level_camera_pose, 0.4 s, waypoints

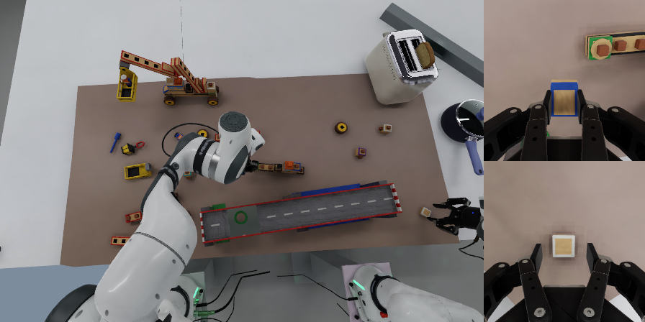R 757 887 3, -21 97 15, 55 0 83, 58. L 1 844 159, 4 98 -18, 99 -7 -15, 31. Camera 934, 1 97 23, 100 -1 0
R689722251479597515555500583058 L500711290504598482599493485031

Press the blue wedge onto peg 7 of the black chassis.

L517704292503599488576490436000
